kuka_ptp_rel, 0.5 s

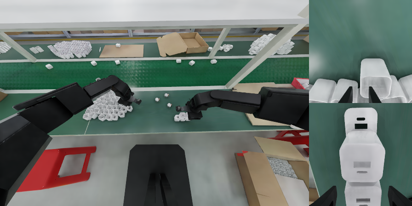R joints -51 46 90 -99 -46 27 65, 431 -200 75, -1 0 -100, 100 -1 -1, 57. L joints 47 -33 -68 74 19 -70 -51, 524 206 58, 1 0 -100, -93 36 0, 18. Torso joints 40. Base. Camera 216 24 602, 50 0 -86, 0 -100 -1

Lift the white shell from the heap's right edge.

R: GRIP(60.0)
L: PTP_REL {A1 -0.17, A2 0.35, A3 -0.53, A4 -1.73, A5 -4.65, A6 0.76, A7 4.44}
L: GRIP(16.6)
